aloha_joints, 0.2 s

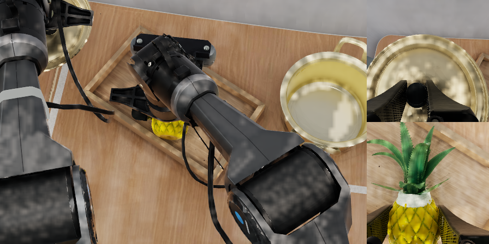R joints 40 118 -83 -10 55 45, 334 99 42, 19 -2 -98, 2 -100 2, 53. L joints 20 90 -75 -2 44 18, 397 301 182, 48 19 -86, 10 -98 -16, 23. Camera -53 22 911, 40 6 -92, 15 -99 0
[0.346, 1.571, -1.306, -0.039, 0.766, 0.322, 0.23, 0.694, 2.057, -1.456, -0.168, 0.954, 0.794, 0.53]

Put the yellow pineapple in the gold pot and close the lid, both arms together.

[0.346, 1.571, -1.306, -0.039, 0.766, 0.322, 0.16, 0.691, 2.030, -1.473, -0.163, 0.988, 0.783, 0.47]
